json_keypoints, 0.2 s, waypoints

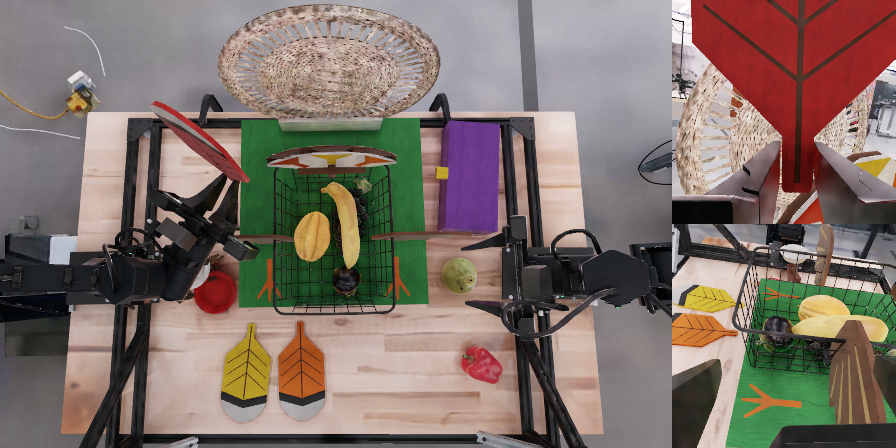R -3 -221 307, 0 88 -48, 99 7 13, 79. L 139 156 344, 84 -51 18, -53 -84 12, 16. Camera -2 -3 920, 13 -1 -99, 0 -100 1
{"right": {"points": [-3.0, -326.1, 364.4, -51.6, -224.3, 300.2, 46.1, -217.3, 313.4]}, "left": {"points": [38.0, 217.7, 322.7, 129.3, 141.5, 346.5, 148.4, 171.3, 342.2]}}

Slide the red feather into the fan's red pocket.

{"right": {"points": [-3.1, -325.8, 364.2, -52.1, -224.1, 300.0, 46.3, -217.0, 313.2]}, "left": {"points": [44.9, 219.7, 322.6, 143.8, 155.5, 346.6, 153.7, 172.5, 343.1]}}
